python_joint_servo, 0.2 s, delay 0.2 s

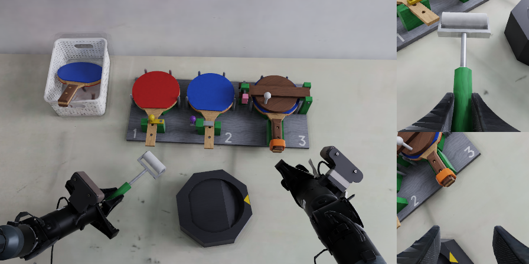R joints 19 67 -41 -18 36 71, 287 -251 185, 59 0 -81, -53 -76 -38, 48. L joints -9 96 -14 42 -42 -11, 276 158 71, 60 -54 -59, -69 -73 -3, 18. Camera -2 -50 946, 46 2 -89, 4 -100 0
right.servo_j([0.332, 1.171, -0.716, -0.322, 0.633, 1.237])
right.gripper.move(0.048)
left.servo_j([-0.158, 1.671, -0.251, 0.734, -0.726, -0.197])
left.gripper.move(0.018)

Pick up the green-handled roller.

right.gripper.move(0.049)
left.servo_j([-0.111, 1.863, -0.208, 0.682, -0.912, -0.030])
left.gripper.move(0.000)
